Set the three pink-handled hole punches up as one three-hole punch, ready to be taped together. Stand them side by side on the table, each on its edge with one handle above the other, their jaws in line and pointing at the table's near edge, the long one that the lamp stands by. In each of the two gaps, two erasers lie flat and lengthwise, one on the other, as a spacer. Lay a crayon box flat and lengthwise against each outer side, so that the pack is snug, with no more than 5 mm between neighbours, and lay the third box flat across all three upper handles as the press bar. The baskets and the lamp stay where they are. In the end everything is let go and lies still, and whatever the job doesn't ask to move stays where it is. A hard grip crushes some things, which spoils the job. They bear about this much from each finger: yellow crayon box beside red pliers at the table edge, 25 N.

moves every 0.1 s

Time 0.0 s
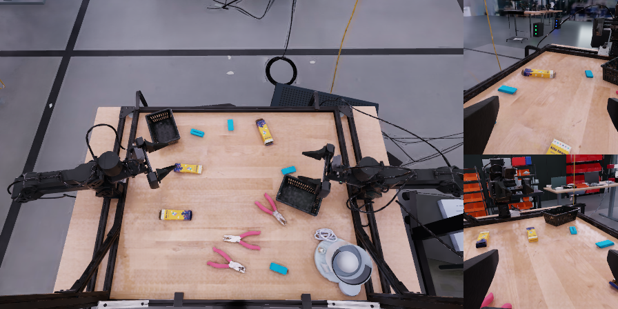C566 R553718337404505527527508596084 L443718346590514540541497409085

L501502500501500504469
L501505501502501509469
L502511502503503520480
L504517502504505528500
L505521502503507534500
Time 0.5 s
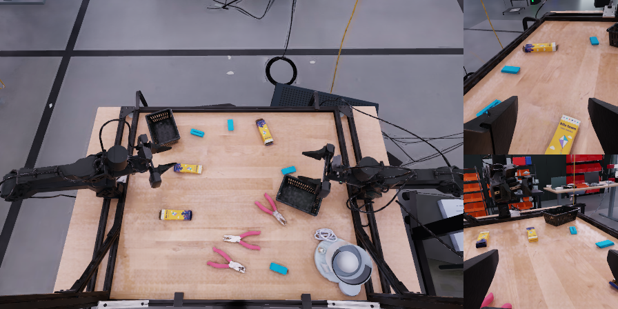C566 R553718337404505527527508596084 L444723347584539538536513407055

L506526503501508538500
L506529505498510539500
L506531505495512538500
L505535504491513537500
L504538503488513536500
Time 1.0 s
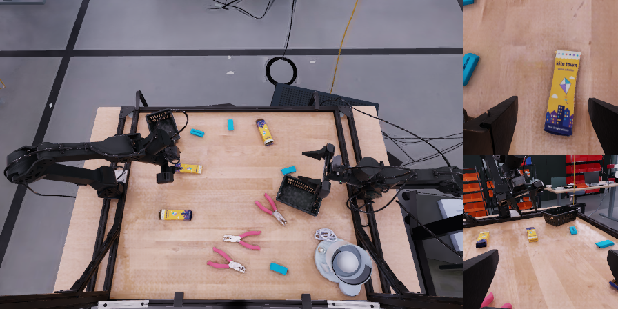C566 R553718337404505527527508596084 L447739350545587519504519402055

L502534504487511530500
L501531503486509525500
L500522501490506516500
L500514500493504510500
L500506500497502504500
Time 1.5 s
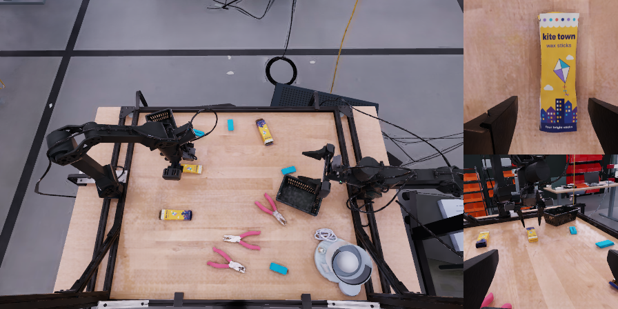C566 R553718337404505527527508596084 L447751351515599499489500401055

L500502500
hold
hold
hold
L504503497500499500500
L509505495500497500500
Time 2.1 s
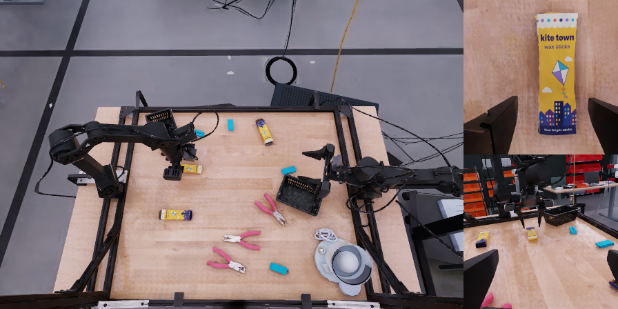C566 R553718337404505527527508596084 L448751350515599498489500401055

L512509495500497500500
L511512496500497500500
L507512498
L503510499
L501508500
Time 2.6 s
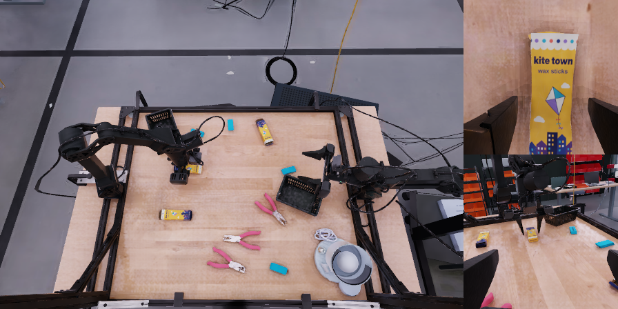C566 R553718337404505527527508596084 L452756348515599498493500400055

L501506500
L501503500
hold
hold
hold
R500500500500500500494 L500501500500500500494
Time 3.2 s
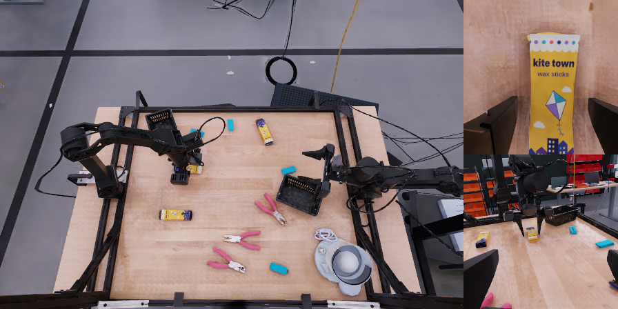C566 R553718337404505527527508596084 L452758348515599499493500400054

R500500500500500500494 L500501500500500500494
R500500500500500500488 L500500501500500500488
R500500500500500500488 L500500500500500500488
R500500500500500500488 L500499500500500500488
R500500500500500500488 L500500500500500500488
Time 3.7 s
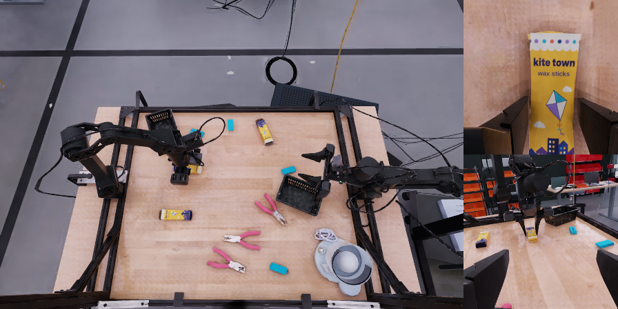C566 R553718337404505527527508596065 L452758348515599498493500400035

R500500500500500500488 L500500500500500500488
R500500500500500500488 L500500500500500500490
R500501500500500500488 L500500500500500500491
R500500500500500500488 L500500500500500500494
R500500500500500500492 L500500500500500500494
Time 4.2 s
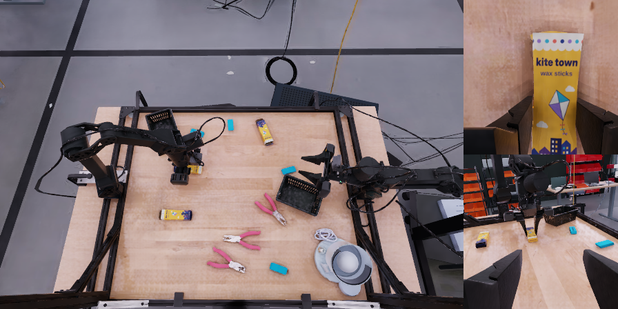C566 R553718337404505527527508596045 L452758348515599499493500400031

L500500500500500500504
hold
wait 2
R499500497503498497500 L499496501
R497499494506497494500 L499491500
R494495487514493487500 L501479500
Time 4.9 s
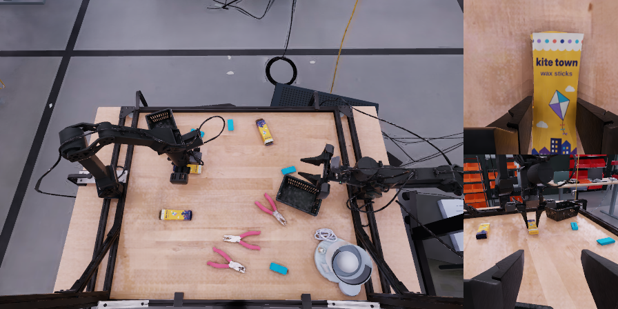C566 R552719336403510524524501597043 L452755349515599499493500400031

R491493481520489482500 L500470500500501500500
R490494477526484479500 L502471499501511501500
R489495475527481478500 L504476497501520501500
R489496472528479478500 L507485496501524501500
R489497472528478479500 L508491495501524502500
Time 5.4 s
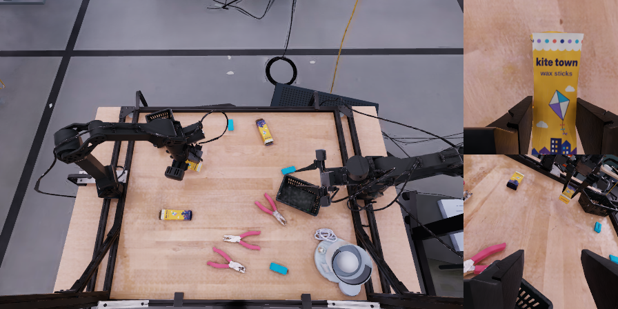C566 R547718323408540506486455589043 L454744348512599496468500405031

R489498471527476481500 L508496495501524502500
R490498471527474482500 L508497495500524501500
R491499470526473483500 L508500496500525501500
R492501469525472483500 L509500496500525500500
R492501468524471485500 L509501495500524501500
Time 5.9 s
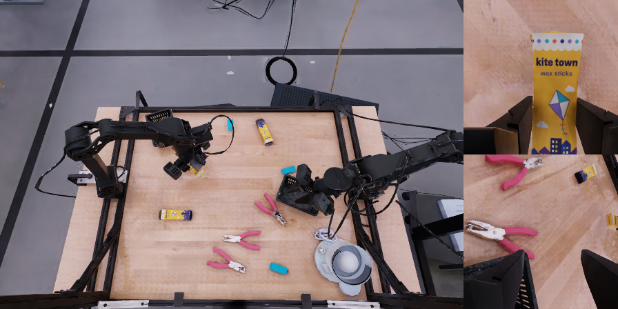C566 R543720309428569492436437543043 L458743346507599492432499427031

R493503469523470485500 L509500495499524500500
R494504468522469485500 L509500494499525500500
R494504467521467486500 L509500495499525500500
R495505465519466487500 L509501494499525500500
R495508465518466486500 L509502494499524500500
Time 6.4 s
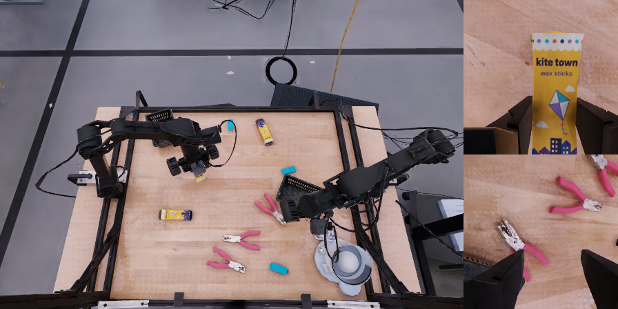C566 R541724293455589487414454478043 L462744343502599487408497461031

R495509464517466486500 L509502494498524499500
R495510463516465487500 L508502494498524499500
R491514458515464487500 L506501494498521499500
R486517453513463486500 L506501495499518499500
R483527449511465486500 L504501497499512500500
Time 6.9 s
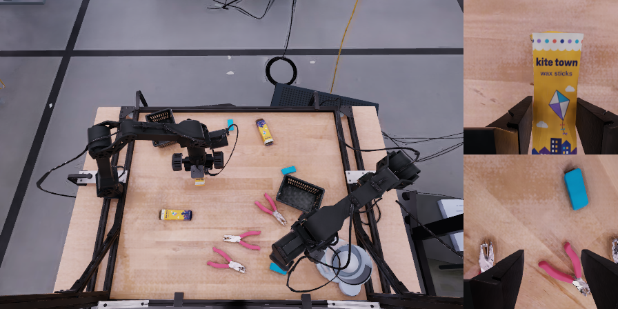C566 R537732272487599494439487422043 L465745341498599484400497496031

R482535448510466486500 L503501498499508500500
R487539460507474490500 L502500499499503500500
R492539472505482493500
R496529487502492497500
R498519495500497499500
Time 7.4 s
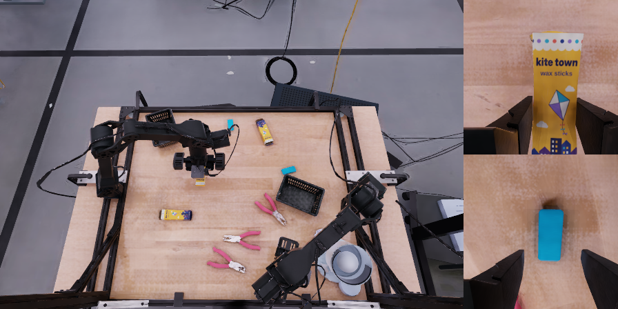C566 R533750258503600502468503405043 L466745341498599483400498500031

R498507499
R498501498
R498498498
R499499499
R499499499
R499499499
R499498499
hold
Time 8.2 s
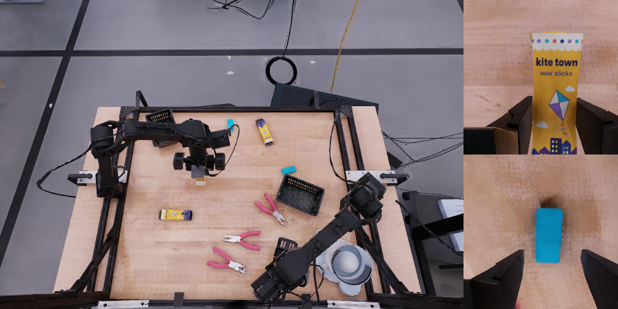C566 R533752258503600502468502405043 L466745340498599483400498500031

hold
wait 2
R504506500 L502506500
R508513500500501500500 L504511500
R506517501 L506519500
R501515500 L508524500
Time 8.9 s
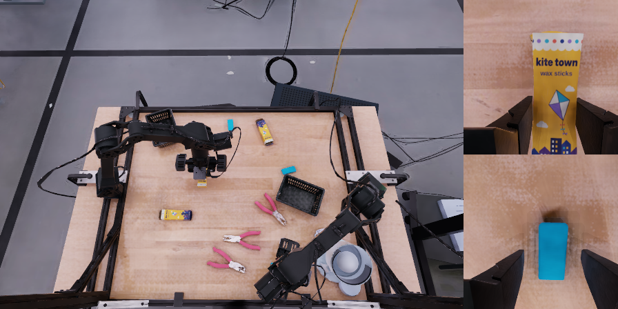C566 R535756258503600502467502406043 L468750340497599483400497501031

R499511500 L506521500
R500509500 L503516500
R500505500 L501511500
R500502501 L500508500
L499506500
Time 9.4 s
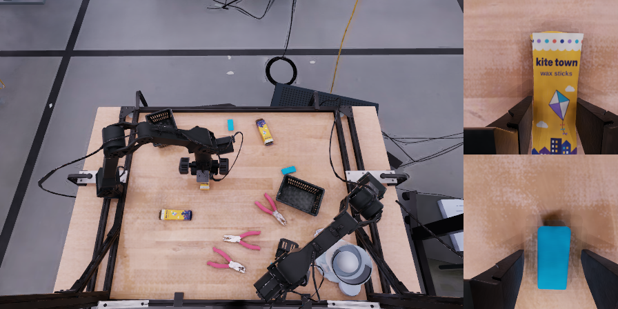C566 R535759258502600501467502406043 L469757340497599483400497501031

L499505499
L499502500
hold
hold
hold
R500501500500500500460 L500501500500500500517
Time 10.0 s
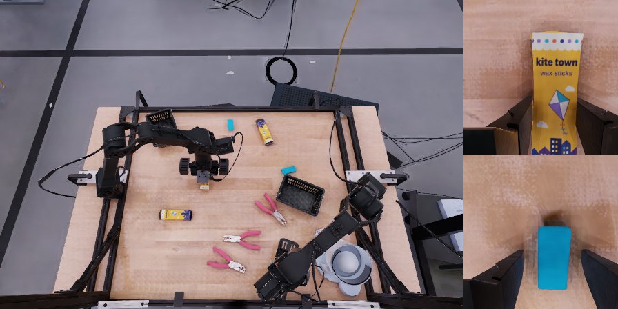C566 R535759258502600501467502406036 L469757340497599483400497501033

R500500500500500500460 L500501500500500500517
R500500500500500500470 L500501499500500500512
R499499500500500500478
R499499500500500500478
R500500500500500500478
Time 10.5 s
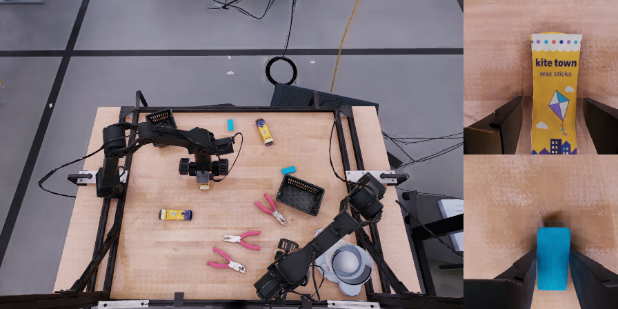C566 R535759258503600502467502406023 L469758340497599483400497501046

hold
R500493500 L500494501
R500485499 L500489501
R493471509500505500490 L501476506501497500500
R487460519500509501490 L500467510501494501500
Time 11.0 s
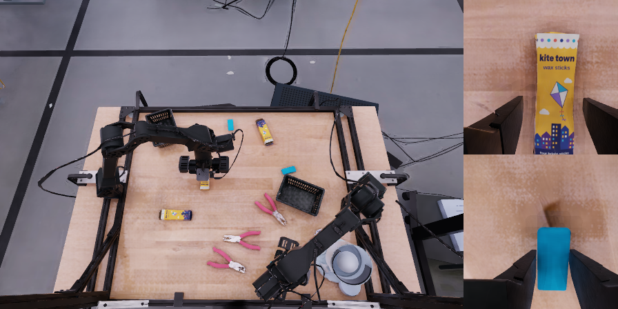C566 R533751260503600502464502407023 L469751342498599484400497499046

R477469540500519501490 L499472525502483501500
R470484554500526500490 L498482538504474502500
R469496563500529500490 L497491545505470503500
R473498564500528500490 L496494544504471503500
R478501565500529500490 L492498543504471503500
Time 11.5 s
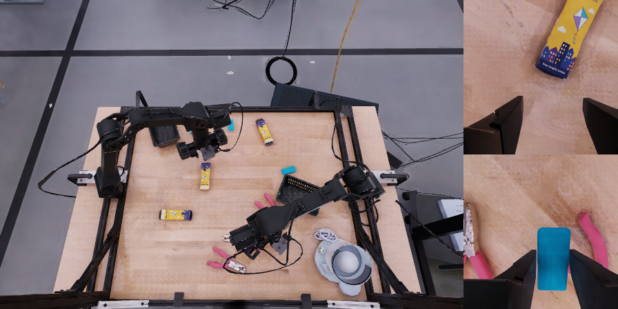C566 R520745287503600501427503432023 L468744360499599489411495456046

R480500567500529501490 L491497545504471502500
R484500568500529501490 L489499544504471502500
R486500568500529500490 L487499543504471502500
R486500567500529500490 L484501542504470503500
R485500567500528500490 L482502542504470503500
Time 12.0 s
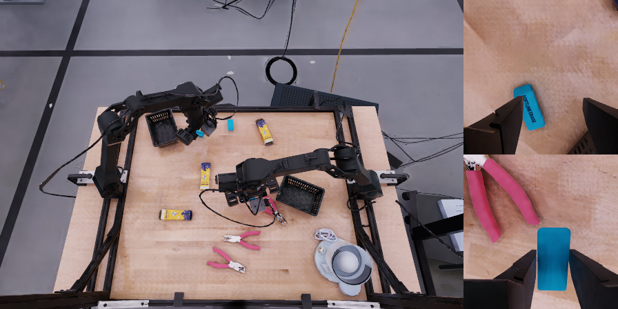C566 R511746321502600500403502476023 L461744382499600497445496417046

R484500558500523500490 L486510534503477502500
R483501548500519500490 L489517523502484501500
R486500531500512501490 L495517510501493500500
R492500520500508500490 L498513503
R497500508500504500490 L501507500
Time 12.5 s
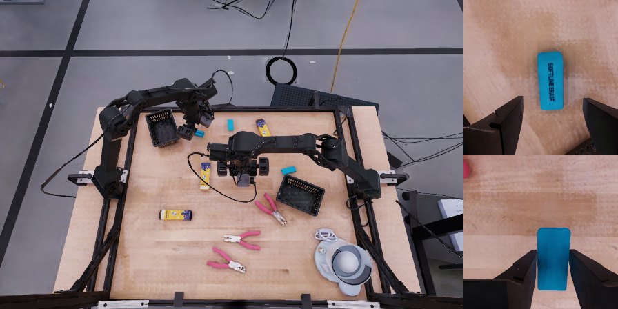C566 R505746340503600500400503501023 L457751390498600499462498407046

R499500502 L500503499
hold
hold
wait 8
R495505500 L503507499500496500496
R490510499 L507513497500491500500
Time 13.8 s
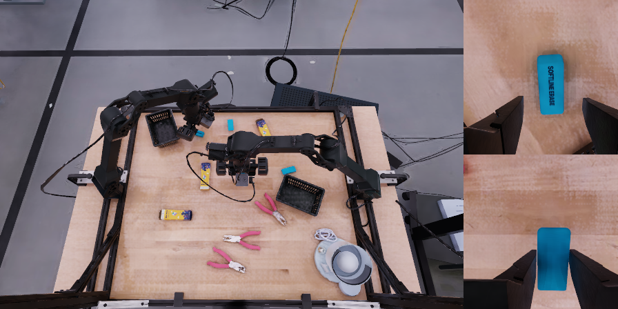C566 R504748340503600500400503502023 L458752389498600499465498406045

R485517499 L505516497500493500500
R481521499 L502515499
R485520499 L500512501
R491516500 L500508500
R497512500 L500505499
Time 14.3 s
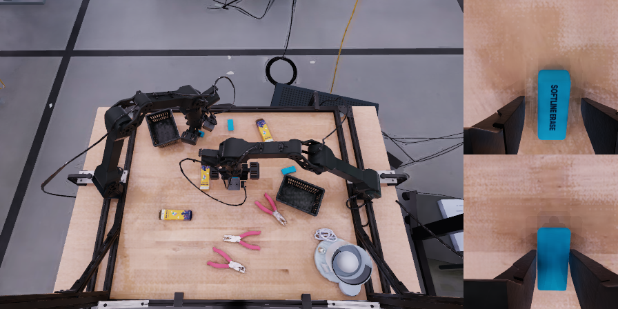C566 R498757339503600500400503501023 L459758389498600499469499405043

R498508500
R500507500
R500504501
R500503500
R500501500
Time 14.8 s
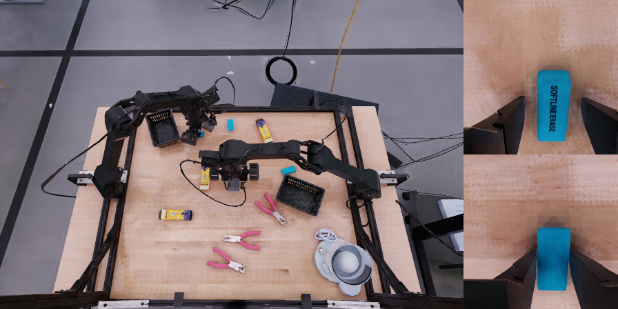C566 R498759339503600500400503501023 L459759389498600499469499405043

hold
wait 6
R500500500500500500516 L499499501500500500460
R500500500500500500516 L499500500500500501460
R501500500500500500514 L501501500500500500470
L500500500500500500478
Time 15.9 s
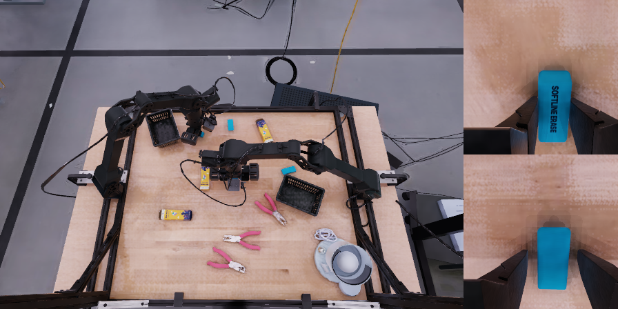C566 R498759339503600500400503502037 L459759389497600499469498405023

L499500500500500500478
L500500500500500500478
hold
R499494500 L500494500
R499486500500500501500 L500489501
R504469502498504504500 L502475498500502500490
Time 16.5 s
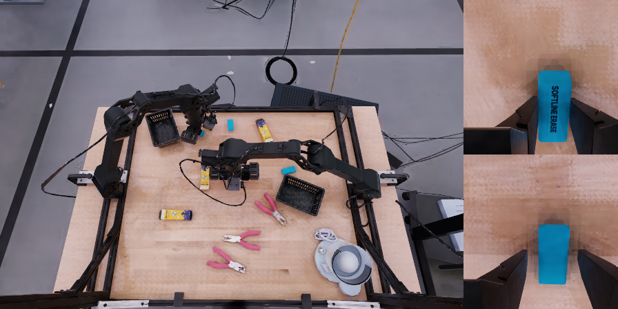C566 R498756339502600500400502502037 L459756389498600499469499405023

R509455504496508506500 L503465495500504500490
R522458507491519509500 L513469481500515500490
R534468509487528510500 L520480469500524500490
R545480511484533510500 L523492461500530500490
R551485512483532510500 L521496461500530500490
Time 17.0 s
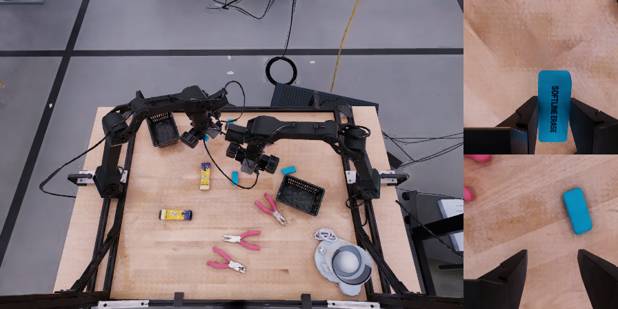C566 R513740344484597484410492543037 L467745377497600500439498421023

R556494512483529509500 L518499460500530500490
R558497514484527509500 L517500460500529500490
R558501514486525509500 L515502459500530500490
R559505512486525509500 L515502459500530500490
R557511507487524510500 L511502458500530500490
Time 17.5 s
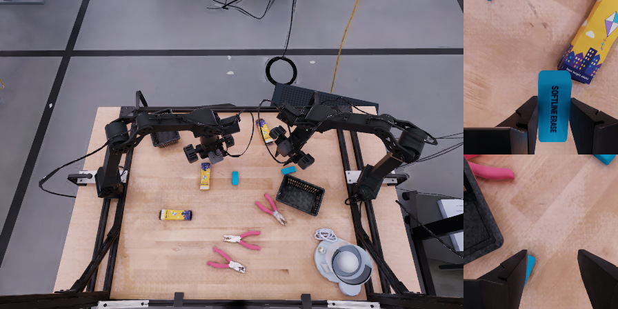C566 R543740350460587473441497581037 L475746356497600500408497462023

R556516502488524511500 L510501458500530499490
R539522495491520510500 L507501463500526500490
R523527491493515508500 L505500468500522500490
R505520492497507505500 L503500479500515500490
R496513495499502502500 L501501486500510500490
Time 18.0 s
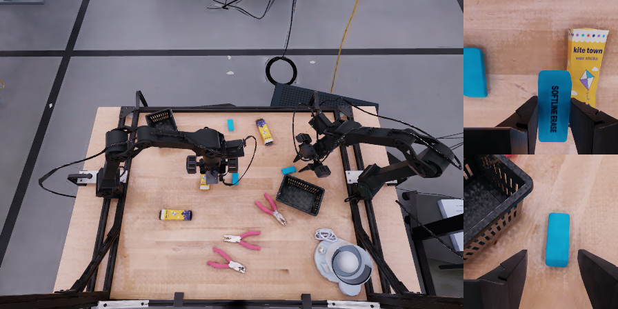C566 R556750348442578476464502593037 L477746341497600501400497499023

R494505498 L500501495500504500490
R498501499
hold
hold
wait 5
R497505501500504500500 L505505499
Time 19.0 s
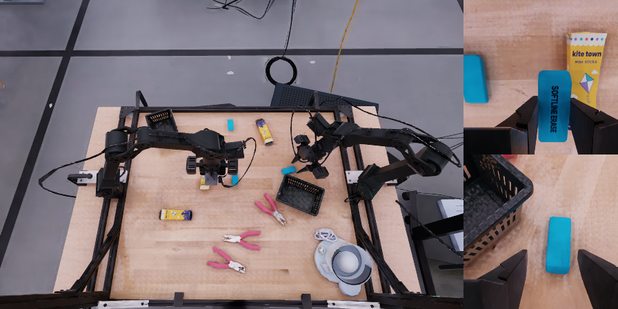C566 R555751347442578476465502593037 L478746340497600501400497501023

R494509503500507500500 L510509500
R491512502500507500500 L517516498
R490514501500505500500 L520521497
R492512500500503500500 L516520498
R494509499 L509516498
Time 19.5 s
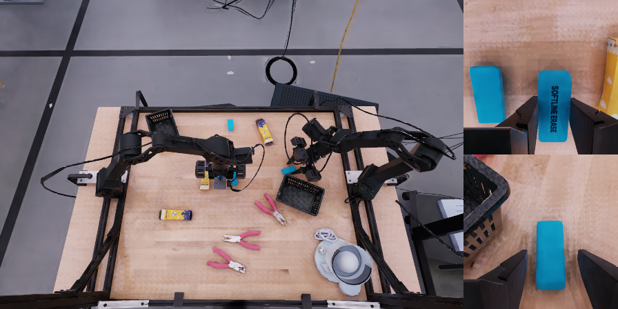C566 R551756348440578482473502596037 L484755339497600501400497501023

R495506498 L504511500
R496504498 L501509500
R499503499 L501506500
L501505499
L500503500
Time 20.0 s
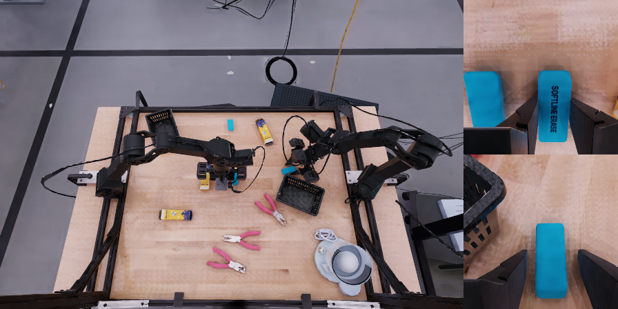C566 R550758348440578482473502596037 L485758339497600501400497501023

hold
hold
hold
hold
R500500499500500500462 L500500500500500500516
R500500499500500500462 L500500500500500500516
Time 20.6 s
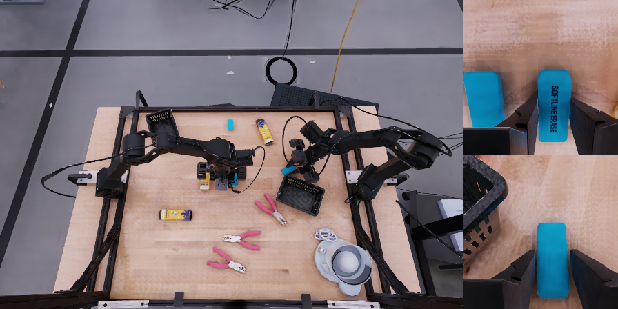C566 R550758347440578482473502596024 L485759339498600501400498501029

R500500499500500500475 L500500500500500500514
R500500501500500500478
R500500501500500500478
R499499501500500500478
hold
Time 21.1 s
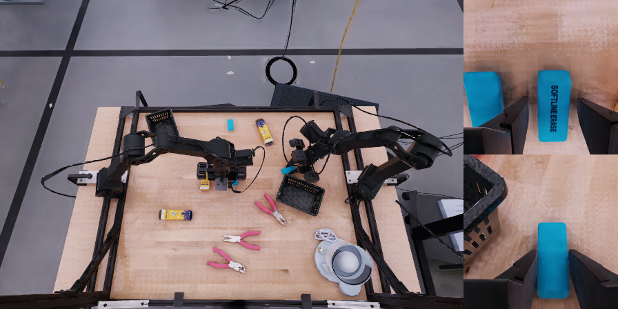C566 R550758348440578482473502596023 L485759339498600501400498501037

R501493501 L501493500
R502486501 L501487500
R503474504497505496490 L503475508501499500500
R503466505494509491490 L506465516503499499500
R498474506491518484490 L513471535507499498500
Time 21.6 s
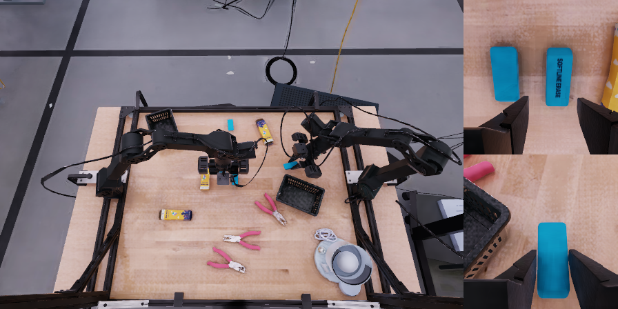C566 R551748349446582482482509598023 L488748344499600503400499500037

R492487505490525479490 L516481549510499497500
R488495505491530477490 L516492557511498498500
R486498504494531478490 L514493559511498498500
R484500503498532479490 L510496559510498499500
R482500502501533481490 L507496559511498500500
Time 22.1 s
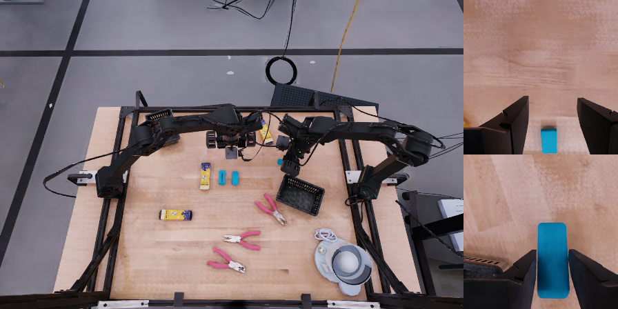C566 R544746351474597496537514592023 L495745372501598521400502497037

R480500502505534484490 L502498559511497501500
R478499500508534486490 L499499560511497501500
R475497498511535489490 L498505549508498501500
R473496496514534492490 L497512539506499501500
R470495494518533497490 L498516522503499501500
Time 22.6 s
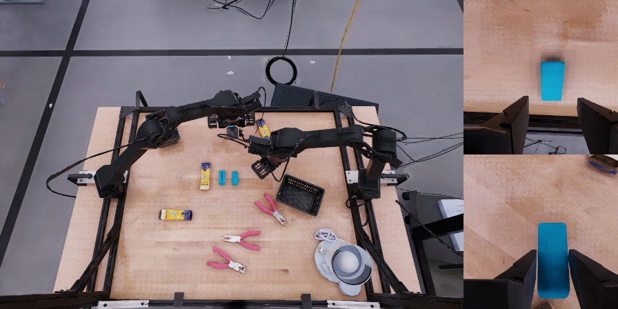C566 R532745350499597523582487555023 L494748396498594535400500494037

R468494491520532500490 L499514510
R462493487522530506490 L500507502
R459493486523528510490
R459494485521522512490
R460496484518518513490
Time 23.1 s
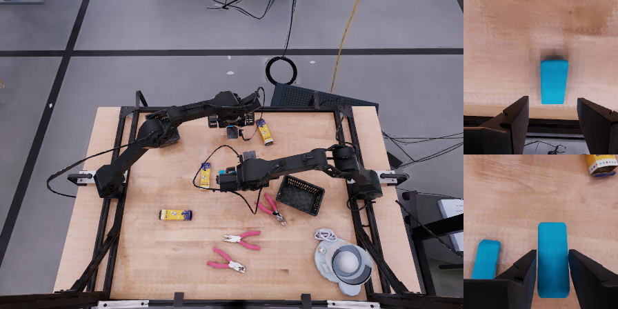C566 R512743343505582557599489507023 L494751398498594535400500494037

R473499489512511510490
R484499493508507507490
R493500497504503502490
R497499499
hold
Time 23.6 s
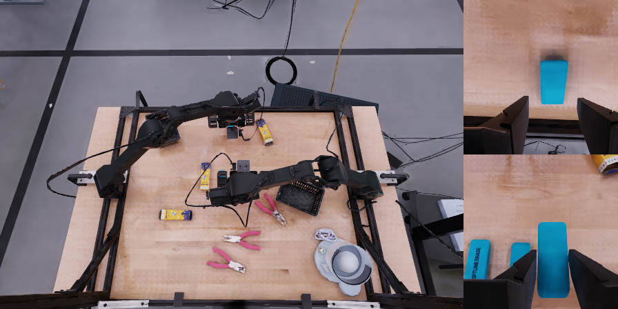C566 R506743340505576565600496498023 L494751398498594535400500494037

hold
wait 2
R495506500 L499507502499498501505
R489510501 L498515502498496503505
R483516502 L498517503498497503500
R479521501 L499515504
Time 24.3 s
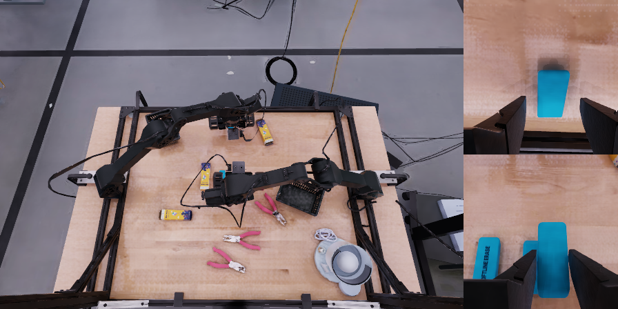C566 R501748340504576565600496498023 L493756398494594533401497490041

R484519501 L500510504
R492516501 L501507502
R497512501 L500504501
R499509501 L499503501
R500507501
